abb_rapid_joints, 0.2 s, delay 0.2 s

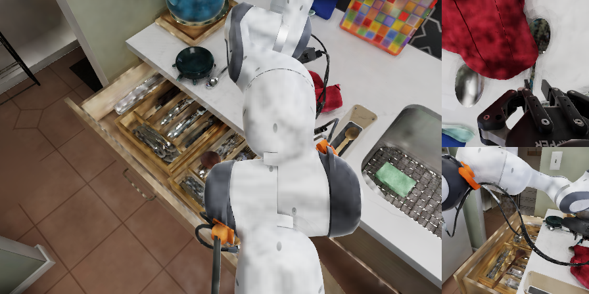R joints -28 50 -13 -59 23 124 -35, 701 -468 259, 30 -5 -95, 18 98 1, 28. Camera 167 -13 952, 43 -24 -87, -51 -86 -2
MoveAbsJ [-28.3,50.5,-12.7,-59.4,22.7,124.2,-35.2], vmax, fine, tool0;
g_MoveTo 28.4;

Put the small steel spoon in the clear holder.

MoveAbsJ [-28.6,53.4,-12.1,-57.3,23.4,126.5,-35.4], vmax, fine, tool0;
g_MoveTo 28.5;
